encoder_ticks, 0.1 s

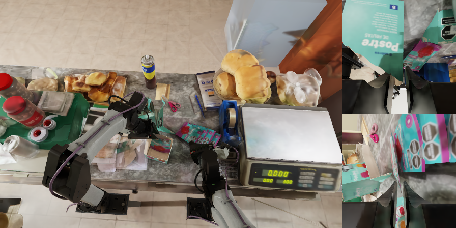R joints 17 52 3 20 8 74, 261 -143 55, 87 11 -48, -41 -40 -82, 9. L joints -22 96 70 -58 19 -109, 273 24 108, -3 -33 -94, 100 -7 -1, 17. Camera 7 -45 894, 43 1 -90, 5 -100 1
2237,2644,2082,2278,2142,2894,9,1796,3145,2846,1390,2261,807,17

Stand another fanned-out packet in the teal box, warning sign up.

2237,2639,2079,2241,2148,2885,0,1796,3145,2846,1390,2261,807,17
